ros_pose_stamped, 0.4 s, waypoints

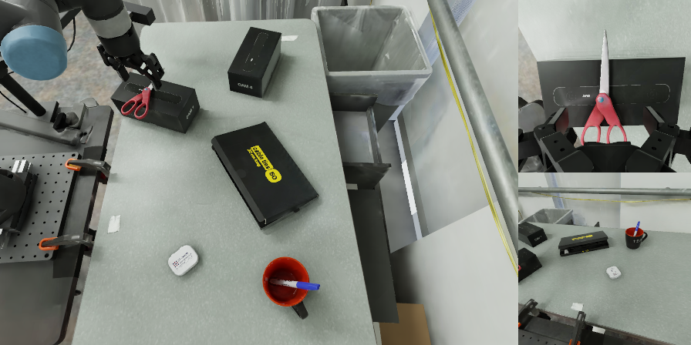R 337 268 123, -1 0 -100, 91 -41 0, 85. Camera 597 -280 659, 3 45 -89, 100 -7 -1
pose: {position: {x: 0.3365, y: 0.2676, z: 0.1232}, orientation: {x: -0.839, y: -0.544, z: 0.002, w: 0.001}}
gripper: {position: 0.0849}

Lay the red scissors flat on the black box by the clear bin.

pose: {position: {x: 0.3368, y: 0.2726, z: 0.1027}, orientation: {x: -0.848, y: -0.530, z: 0.003, w: 0.001}}
gripper: {position: 0.0480}
